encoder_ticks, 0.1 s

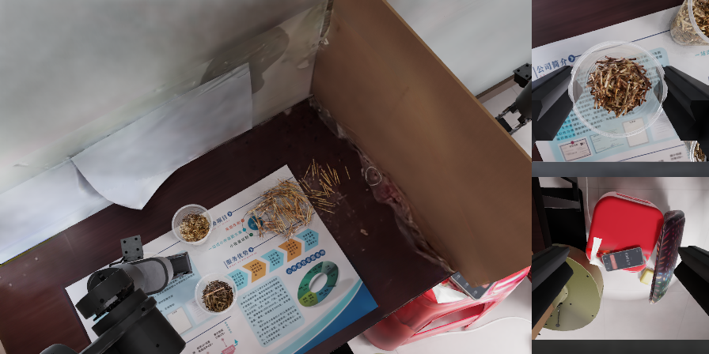R joints -50 60 86 -105 43 140 17, 398 -419 129, 0 1 -100, 0 -100 -1, 78. L joints -19 80 41 -93 -94 46 -64, 509 184 64, 25 -7 -97, -28 -96 0, 60. Camera 266 117 972, 29 -18 -94, -51 -86 0
1484,2725,3031,857,2533,3641,2244,78,1829,2963,2518,987,973,2567,1319,60

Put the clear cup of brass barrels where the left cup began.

1484,2725,3031,857,2533,3641,2244,78,1827,2962,2512,992,962,2573,1327,60
